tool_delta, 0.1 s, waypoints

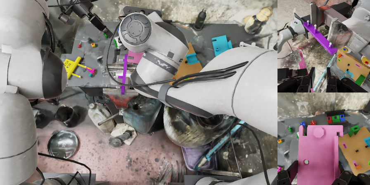R 7 634 478, 4 85 53, 99 5 -14, 77. L -118 645 535, 69 53 -49, -9 74 66, 27. Camera 922, 1 92 39, 100 -1 0

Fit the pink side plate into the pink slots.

R500501501501500500460 L466486506522476482499
